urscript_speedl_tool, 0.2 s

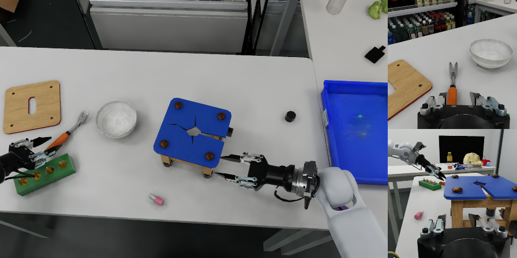R 72 804 298, -93 25 27, 28 -1 96, 45. L -411 845 385, 45 59 67, 83 1 -56, 43. Camera 896, 0 89 45, 100 0 0

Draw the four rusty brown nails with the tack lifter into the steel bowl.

speedl(in_tool([0.000, 0.000, 0.000, 0.00, 0.00, 0.00]), a=5) # right
rq_move(131) # right
speedl(in_tool([-0.008, -0.016, -0.001, 0.00, -0.04, 0.01]), a=5) # left
rq_move(136) # left
